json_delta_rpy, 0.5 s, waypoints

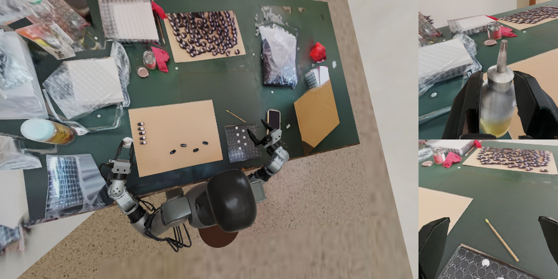R 244 -275 153, 89 37 -26, 38 -93 -4, 82. L 247 272 123, 94 -32 -9, -33 -93 -16, 27. Camera 176 168 847, 5 -29 -95, -17 -95 28

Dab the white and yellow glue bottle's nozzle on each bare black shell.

{"right": {"position": {"x": 0.0, "y": 0.0, "z": 0.1}}, "left": {"position": {"x": -3.9, "y": 33.8, "z": -0.8}, "rotation": {"roll": -4.5, "pitch": 3.0, "yaw": 4.0}, "grip": 0.00}}
